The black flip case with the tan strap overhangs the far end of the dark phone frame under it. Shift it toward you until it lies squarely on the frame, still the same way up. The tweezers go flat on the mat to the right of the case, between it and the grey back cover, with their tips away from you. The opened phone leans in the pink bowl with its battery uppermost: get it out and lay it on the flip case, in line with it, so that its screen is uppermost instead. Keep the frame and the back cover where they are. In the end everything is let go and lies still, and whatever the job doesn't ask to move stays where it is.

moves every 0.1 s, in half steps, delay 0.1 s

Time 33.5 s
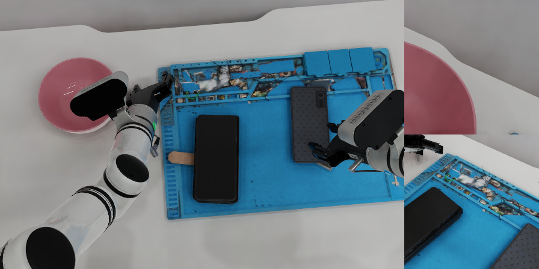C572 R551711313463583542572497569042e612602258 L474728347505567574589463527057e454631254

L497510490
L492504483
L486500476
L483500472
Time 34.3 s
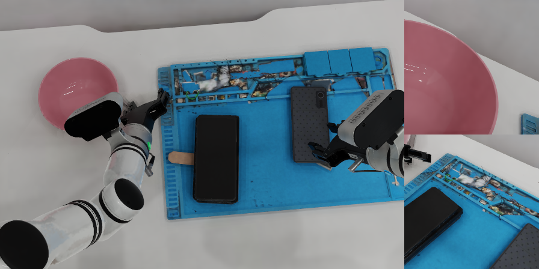C572 R551711313463583542572497569042e612602258 L471729339505568574589463528057e447628256

L502480496500500500492
L495482493494488503461
L484494484485478505465
L482500482483478504477e519480512
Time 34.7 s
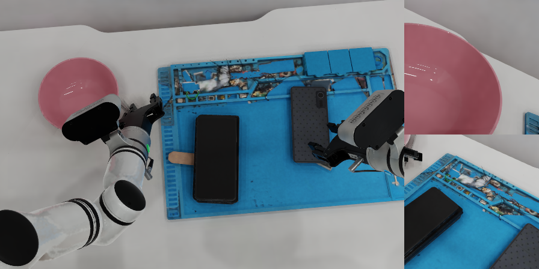C572 R551711313463583542572497569042e612602258 L470728336498572570587467536021e447624258

L481500486485480505495e516488506
L483500488490480503500
L492498495496488502500
L497500494494492501500
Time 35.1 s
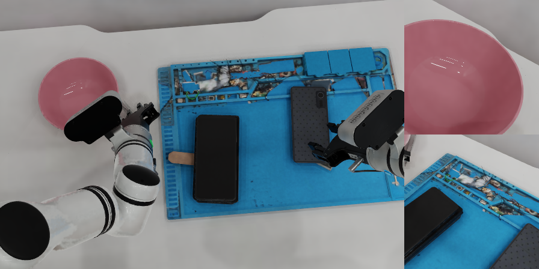C572 R551711313463583542572497569042e612602258 L467728333489577563583473548016e450622260

L491500493492490503500
L491500493492488503500
L491502491494488503500
L493502491494488501500
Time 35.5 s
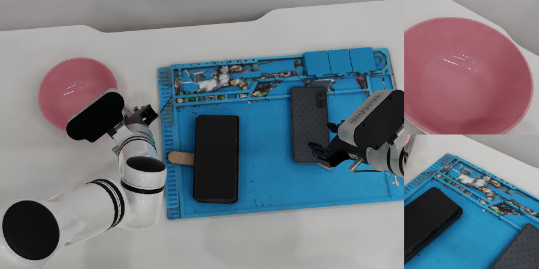C572 R551711313463583542572497569042e612602258 L464728331482580557580478555016e453621260

L496500496496494500500
hold
hold
hold
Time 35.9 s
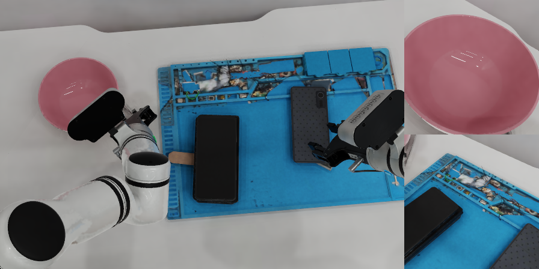C572 R551711313463583542572497569042e612602258 L464729330481581555579479558016e453622259

hold
L491504513505490494500
L484506522509484489500
L482510520509484487500
L491510513505488490500
L495512510500494496500
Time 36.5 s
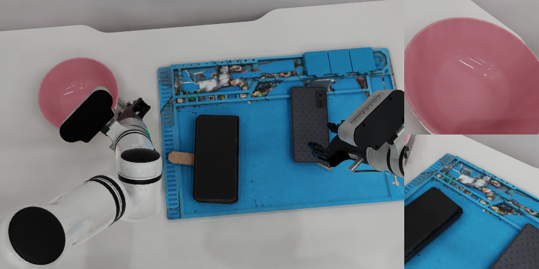C572 R551711313463583542572497569042e612602258 L461729335481579558571470564016e454625258

L499514506
L495514506
L498510502
L500510502500500500493
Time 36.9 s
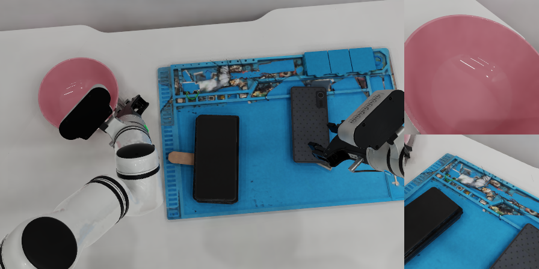C572 R551711313463583542572497569042e612602258 L460731336481579558570470565016e456628256

L502514502500500500493
L502514500500498498494
L500510498
L500506498500500500492
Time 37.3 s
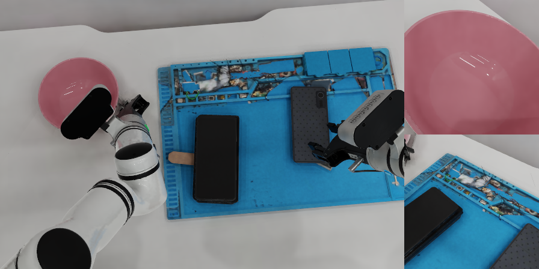C572 R551711313463583542572497569042e612602258 L461733337481579558570469564006e459630254

L500504496500500500493
L500502496
L498502496
L498502498
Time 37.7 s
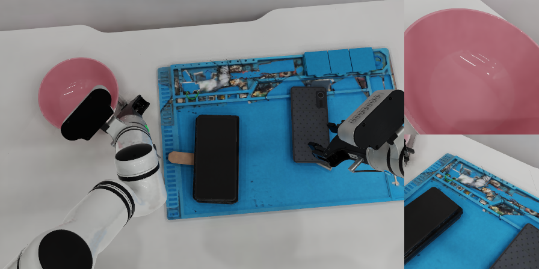C572 R551711313463583542572497569042e612602258 L461733337481579558570469564002e459631253

hold
hold
hold
hold
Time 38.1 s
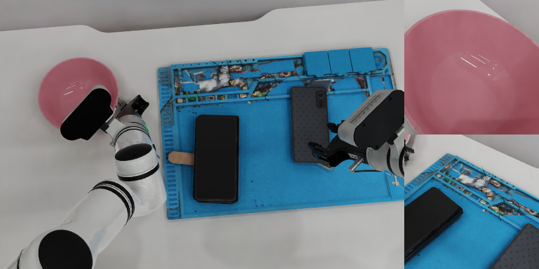C572 R551711313463583542572497569042e612602258 L461733337481579558570469564002e458630254

hold
L507500487
L515498475
L521496472
L521496472498506502498
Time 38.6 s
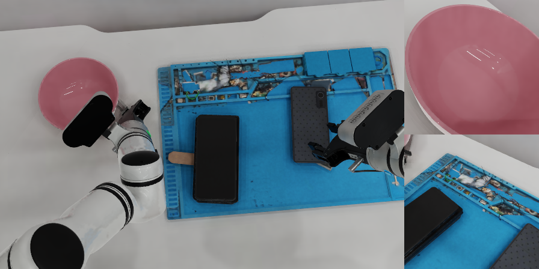C572 R551711313463583542572497569042e612602258 L462733333481579558569469565002e455627256

L518492464500518502498
L515486453500530502498
L507484450500540504498
L505484452502540502498
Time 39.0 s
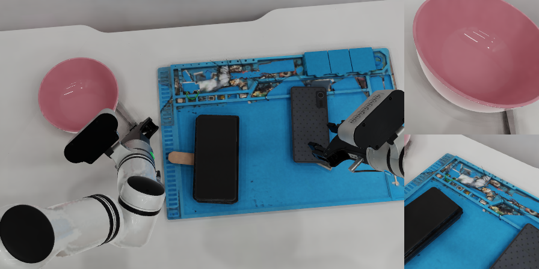C572 R551711313463583542572497569042e612602258 L467731324491579560580469552002e448622259

L499492472500524502498
L500492476500520502498
L504488476502524500498e454492495
L501490472502524500498e452494493
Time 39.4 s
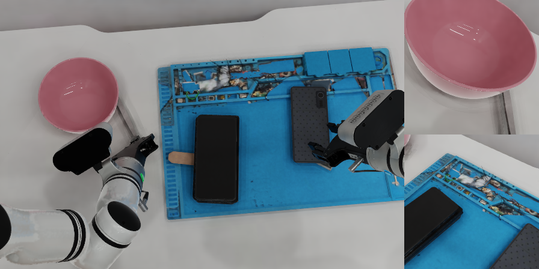C572 R551711313463583542572497569042e612602258 L468730317502579561588470536002e440618260

L497494486500512500498
L499494492500510502498
L501492490502512500498
L501492488502514500498
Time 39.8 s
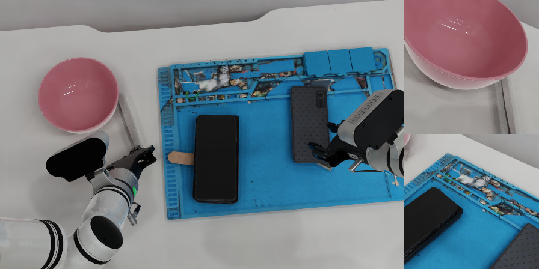C572 R551711313463583542572497569042e612602258 L468729313508579560591469528002e434617260

L497496488500510502498
L499494492502510502498
L501494492502512500498
L497496494502510500498
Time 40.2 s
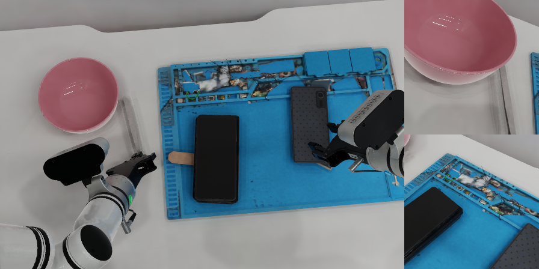C572 R551711313463583542572497569042e612602258 L469728310513579560593469521002e431617259

L496496498
hold
L498498504
L497498508
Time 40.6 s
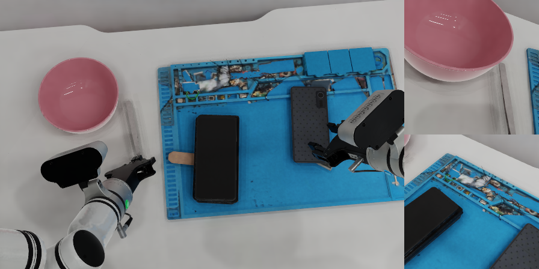C572 R551711313463583542572497569042e612602258 L469728309514579559593469519002e429617259

L497496506
L498498504
hold
hold
hold
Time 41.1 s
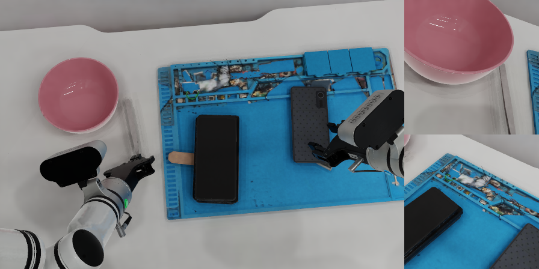C572 R551711313463583542572497569042e612602258 L468728310514579560593470519002e429616259

hold
R486500484500490498482 L507488487500516500498
R469498469498480498482 L513476469500532500498
R460496462498474498488 L514472459498540500498
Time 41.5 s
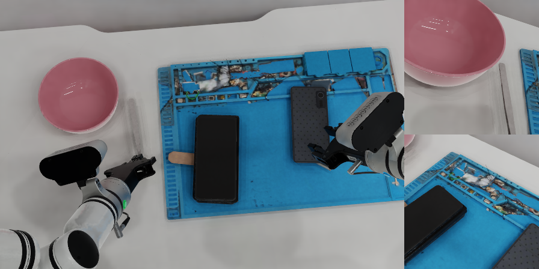C572 R548711310461584539567497574026e611601259 L470725308520579558595469508002e426614258

R462494464498474500500 L513474455498540500498
R462496462498476500500 L512476459498540500498
R462496464498476498500 L512480459498538502498
R460498464498474498500 L514484463500538502498
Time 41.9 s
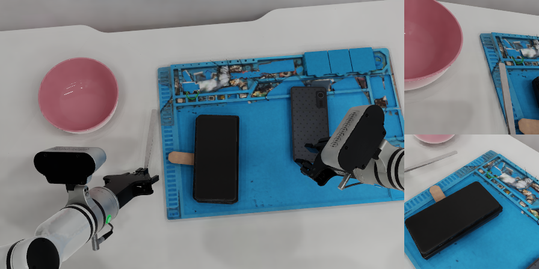C572 R540710303456585531553497585025e607597263 L473720299535579549593470481002e417608256

R458496463498474500500 L518486464500540500498
R458498461498474500500 L518488466498540498498
R458500461498474500500 L515490469500538500498
R456500463498474500500 L513494471500538500498
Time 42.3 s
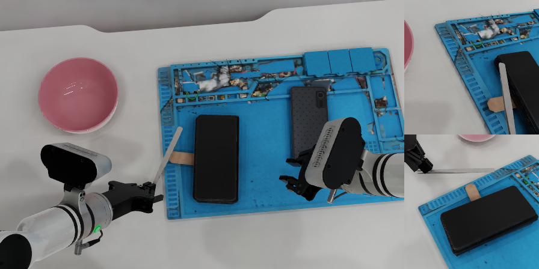C572 R532709296452585521537497593025e600594268 L477718292548579537584470455002e410607251

R455500465498474498500 L517494470500538500498
R455502467500474498500 L513496473500536500498
R455504467498474500500 L517498472498538498498
R455504467498474500500 L519500472496536498498
